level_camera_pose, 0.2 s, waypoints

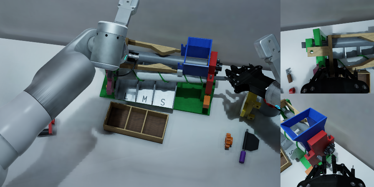R 232 874 554, -52 49 70, 80 0 60, 11. L -46 868 597, 6 86 50, 98 5 -20, 8. Camera 1043, 0 87 49, 100 0 0
R558718388448549570580500560011 L488717399506586550598505480008

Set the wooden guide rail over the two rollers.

R558718388448549570580500560010 L490717399507587550598504480000
